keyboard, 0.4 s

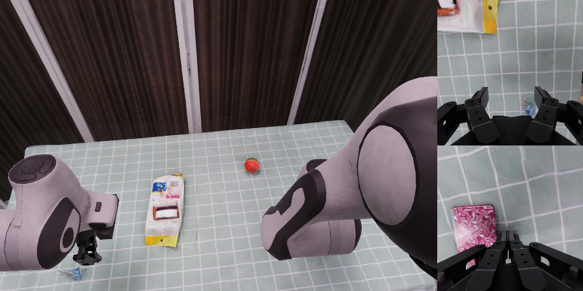R 202 789 341, 0 100 0, -7 0 -100, 1. L -301 705 298, 0 100 4, 5 4 -100, 63. Camera 809, -1 75 66, 100 1 0

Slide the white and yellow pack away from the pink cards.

R> x1 L> d39 w25 e1 z7
